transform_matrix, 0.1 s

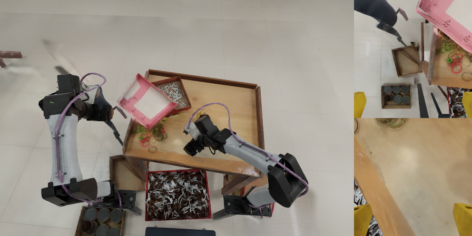R 259 -48 97, 29 42 -86, 80 -60 -3, 80. L 276 358 296, 45 -1 -89, -1 -100 1, 94. Camera -121 27 957, 51 1 -86, 5 -100 2
right matrix: 0.527 0.800 0.286 0.259 0.680 -0.599 0.423 -0.048 0.510 -0.029 -0.860 0.097; gripper: 0.080
left matrix: 0.893 -0.006 0.450 0.276 -0.002 -1.000 -0.010 0.358 0.450 0.008 -0.893 0.296; gripper: 0.094

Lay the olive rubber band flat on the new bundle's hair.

right matrix: 0.492 0.811 0.317 0.259 0.673 -0.585 0.451 -0.004 0.552 -0.009 -0.834 0.093
